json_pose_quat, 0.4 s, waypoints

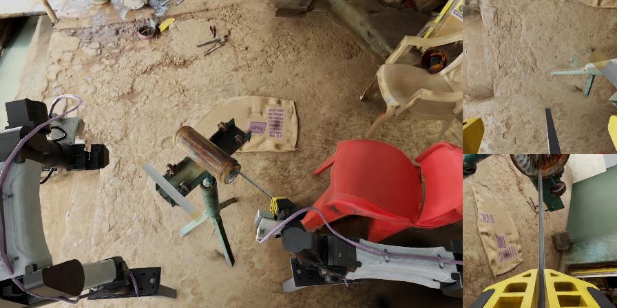R 176 -157 859, 91 30 -28, 36 -27 89, 4. L 272 357 992, 42 0 -91, 1 -100 0, 94. Camera -92 -19 1583, 52 -2 -86, -6 -100 -1
{"right": {"position": [0.176, -0.157, 0.859], "rotation": [0.257, 0.581, 0.548, 0.544], "gripper": 0.004}, "left": {"position": [0.272, 0.357, 0.992], "rotation": [0.001, 0.976, 0.006, 0.216], "gripper": 0.094}}

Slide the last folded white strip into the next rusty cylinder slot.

{"right": {"position": [0.184, -0.147, 0.860], "rotation": [0.241, 0.569, 0.553, 0.559], "gripper": 0.002}}
